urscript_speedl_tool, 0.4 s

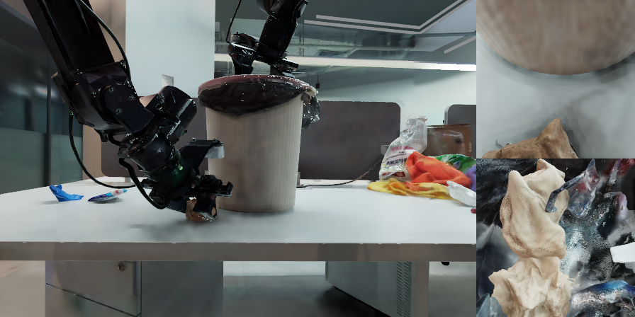R 27 -137 550, -35 77 54, 84 0 55, 68. L -62 102 452, 35 65 67, 89 0 -46, 39. Camera 112, 0 1 100, 100 -2 0

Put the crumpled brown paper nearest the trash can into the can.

speedl(in_tool([0.024, 0.002, -0.054, -0.01, 0.11, -0.01]), a=5) # right
rq_move(58) # right
speedl(in_tool([0.059, -0.002, -0.120, 0.01, 0.01, -0.02]), a=5) # left
rq_move(255) # left
